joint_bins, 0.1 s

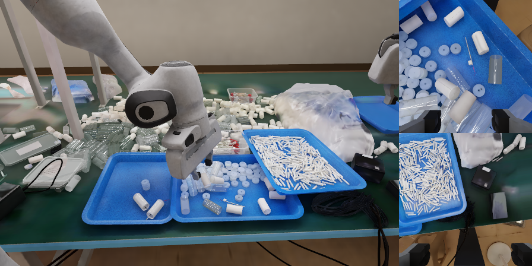R joints 1 -38 0 -159 0 120 46, 324 -391 302, -3 0 -100, 0 -100 0, 78. L joints 20 37 -55 -140 51 159 86, 332 47 82, -6 -22 -97, -89 45 -4, 49. Camera -168 14 498, 85 7 -52, 8 -100 0

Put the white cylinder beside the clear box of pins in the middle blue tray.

128 128 128 128 128 128 128 255 130 130 130 132 126 127 129 161
